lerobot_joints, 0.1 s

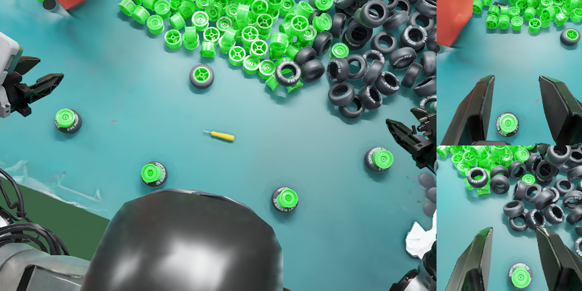R joints -29 -44 -26 -22 -8 71 80, 305 -242 188, 65 42 -63, 53 -85 -2, 36. L joints -19 58 36 -20 -6 74 -70, 282 299 189, 71 -29 -64, -40 -92 -2, 39. Camera 99 -1 723, 21 4 -98, 18 -98 0
{"right_j1.pos": -29.0, "right_j2.pos": -43.6, "right_j3.pos": -25.6, "right_j4.pos": -22.0, "right_j5.pos": -8.2, "right_j6.pos": 70.6, "right_j7.pos": 80.5, "right_grip.pos": 45, "left_j1.pos": -18.7, "left_j2.pos": 57.5, "left_j3.pos": 36.0, "left_j4.pos": -20.2, "left_j5.pos": -5.5, "left_j6.pos": 73.7, "left_j7.pos": -69.9, "left_grip.pos": 48}

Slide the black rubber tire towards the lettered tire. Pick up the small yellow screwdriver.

{"right_j1.pos": -27.6, "right_j2.pos": -41.2, "right_j3.pos": -20.8, "right_j4.pos": -23.7, "right_j5.pos": -5.3, "right_j6.pos": 64.8, "right_j7.pos": 78.7, "right_grip.pos": 35, "left_j1.pos": -15.2, "left_j2.pos": 59.5, "left_j3.pos": 35.3, "left_j4.pos": -14.2, "left_j5.pos": -5.5, "left_j6.pos": 64.1, "left_j7.pos": -73.5, "left_grip.pos": 42}
